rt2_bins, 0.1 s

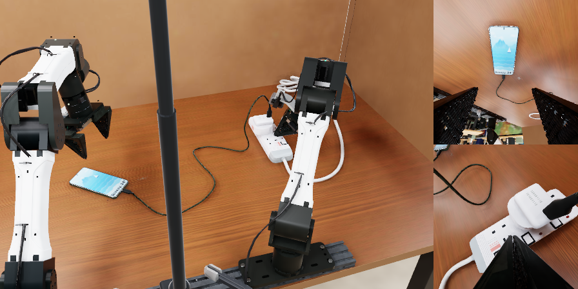R 431 -407 47, 28 59 -76, 82 -55 -13, 0. L 406 108 134, -16 -18 -97, 79 -61 -1, 88. Camera -551 63 820, 76 -22 -61, -28 -96 0

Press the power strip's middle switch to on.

0 124 121 133 127 127 128 255 128 128 128 128 128 128 0
